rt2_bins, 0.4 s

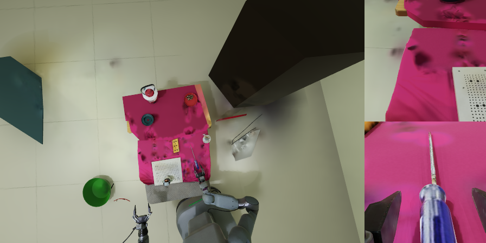R 422 -197 5, 95 -16 -26, -16 -99 0, 54. L 420 320 218, 92 -29 -25, -30 -95 -1, 101. Camera 799 -228 1154, 5 -3 -100, -46 -89 0

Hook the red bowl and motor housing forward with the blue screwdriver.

0 128 128 117 130 129 129 128 128 128 128 128 128 128 0
